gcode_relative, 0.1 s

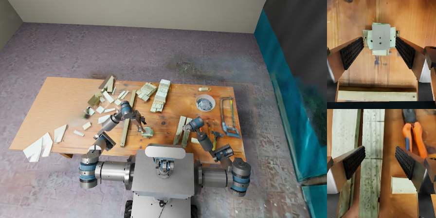R 443 -197 52, 38 -13 -92, -15 -98 8, 56. L 412 174 110, 1 -27 -96, -100 -2 0, 60. Camera -159 -1 1385, 51 2 -86, 6 -100 1

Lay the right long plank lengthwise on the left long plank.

T1 G91 G1 X-27.2 Y9.4 Z-0.4 A0.9 B-0.4 C-0.6 S57.4
T2 G91 G1 X0.0 Y0.0 Z0.0 A0.0 B0.0 C0.0 S60.0
